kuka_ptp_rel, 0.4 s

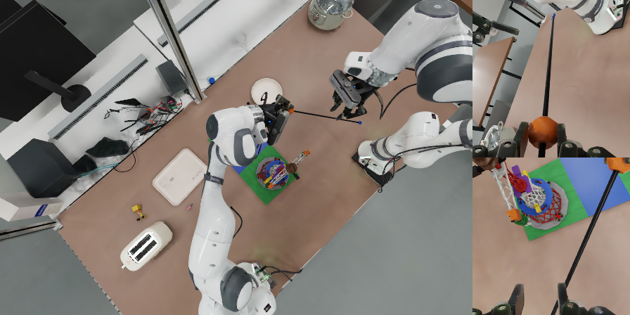R joints 32 -20 -2 -105 15 87 -36, 351 -240 510, -13 22 -97, 92 -34 -20, 34. L joints -5 42 -61 -69 -15 126 129, 483 -131 475, -27 -81 -52, -33 58 -74, 28. Camera 409 205 1181, 10 -9 -99, -68 -74 0

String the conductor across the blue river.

R: PTP_REL {A1 1.56, A2 6.68, A3 0.16, A4 9.61, A5 -2.43, A6 -10.77, A7 -12.71}
L: PTP_REL {A1 -0.12, A2 -0.04, A3 0.15, A4 0.14, A5 -0.08, A6 -0.08, A7 0.01}
L: GRIP(0.0)
